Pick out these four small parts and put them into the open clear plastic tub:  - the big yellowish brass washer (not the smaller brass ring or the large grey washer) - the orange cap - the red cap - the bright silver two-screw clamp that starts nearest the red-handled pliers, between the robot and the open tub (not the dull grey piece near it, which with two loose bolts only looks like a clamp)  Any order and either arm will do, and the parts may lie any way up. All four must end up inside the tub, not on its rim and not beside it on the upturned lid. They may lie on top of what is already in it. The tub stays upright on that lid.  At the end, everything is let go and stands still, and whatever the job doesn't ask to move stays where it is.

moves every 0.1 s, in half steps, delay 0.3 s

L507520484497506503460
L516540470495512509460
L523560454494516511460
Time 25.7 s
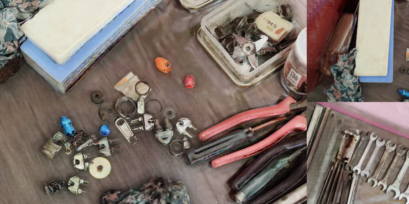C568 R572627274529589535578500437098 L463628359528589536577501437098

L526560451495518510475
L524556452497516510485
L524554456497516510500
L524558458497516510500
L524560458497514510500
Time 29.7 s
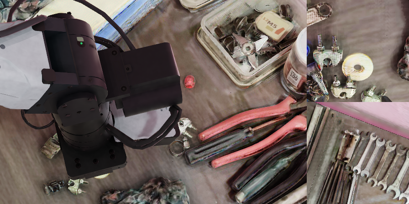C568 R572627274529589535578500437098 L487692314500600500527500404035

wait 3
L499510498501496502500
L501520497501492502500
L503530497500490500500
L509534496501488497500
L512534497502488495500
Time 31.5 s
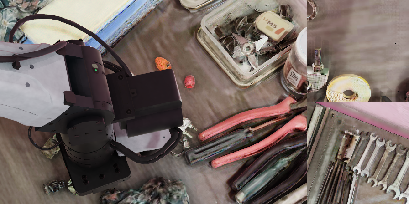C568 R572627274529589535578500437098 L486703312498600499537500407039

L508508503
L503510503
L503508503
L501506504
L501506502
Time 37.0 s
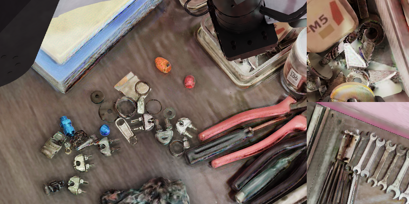C568 R572627274529589535578500437098 L535695355518598512527507404028

L512506515504500494500
L512498515504500494500
L510494515504500494500
L510492513504500494500
L507492512
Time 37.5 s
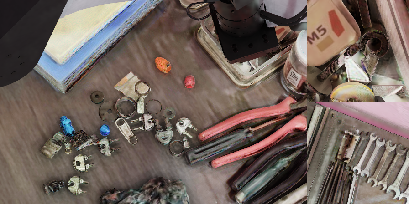C568 R572627274529589535578500437098 L536698356519597513526508404028

L507492512
L506492510
L506492509
L505494507
L503494503
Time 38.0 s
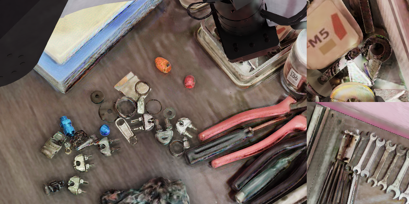C568 R572627274529589535578500437098 L537698357521597514526508404028

L503494503
L503494501
L503494501
L503496501
L503494501
L503494501
L503496501
L503496501
L503496501
L503496501
L503496501500500500514
L503496501500500500512
L502496499500500500507
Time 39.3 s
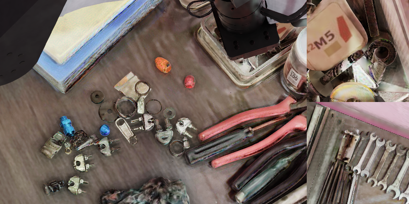C568 R572627274529589535578500437098 L537698358521597514526508404028

hold
L497504497
L497504497
L496484495498510505500
L496464495498520507500
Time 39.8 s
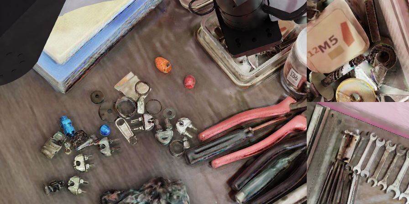C568 R572627274529589535578500437098 L538697358522596515526509404039

L491446488498534512500
L481442479497544514500
L465460460495550519495
L455474445494554522495
L447482431493556520500
L444478423494558517500
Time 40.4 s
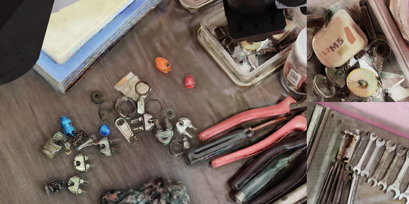C568 R572627274529589535578500437098 L538688358520597513508511401037

L443478415495560515500
L447482414494560513500
L449492419494560513500
L450500423494558513500
L452514427494554513500
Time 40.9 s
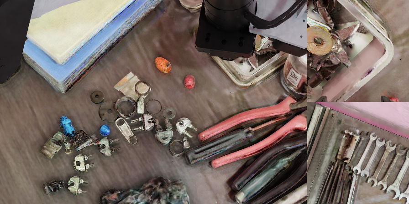C568 R572627274529589535578500437098 L528687347510599506475508404035

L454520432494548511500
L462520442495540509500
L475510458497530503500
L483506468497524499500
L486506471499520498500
